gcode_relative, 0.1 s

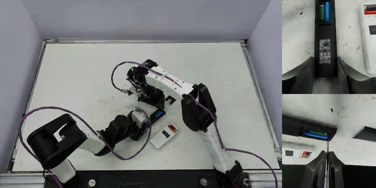R 313 -66 54, -3 -20 -98, 89 -45 7, 2. L 238 18 19, 56 -69 -45, -78 -63 0, 40. Camera -153 26 947, 51 0 -86, -1 -100 0

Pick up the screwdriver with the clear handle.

T1 G91 G1 X0.0 Y0.0 Z0.0 A0.0 B0.0 C0.0 S0.0
T2 G91 G1 X0.0 Y0.0 Z0.0 A0.0 B0.0 C0.0 S19.8
